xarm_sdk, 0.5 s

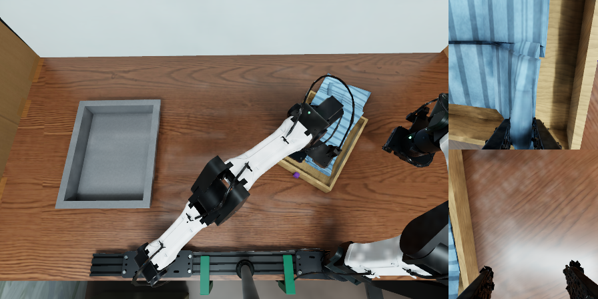R 303 -429 128, 16 -10 -98, -53 -85 0, 44. L 331 -171 82, 12 -17 -98, -80 56 -20, 11. Camera 64 35 799, 35 3 -94, 1 -100 -3
right.set_servo_cartesian([303.4, -428.6, 128.0, 179.9, -11.2, -32.1])
right.set_gripper_position(417)
left.set_servo_cartesian([330.9, -171.4, 82.2, -168.5, -4.1, -125.6])
left.set_gripper_position(109)

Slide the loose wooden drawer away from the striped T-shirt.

right.set_servo_cartesian([303.4, -428.6, 128.2, 179.9, -11.2, -32.1])
right.set_gripper_position(427)
left.set_servo_cartesian([331.4, -171.8, 99.8, -166.4, -4.4, -125.8])
left.set_gripper_position(0)
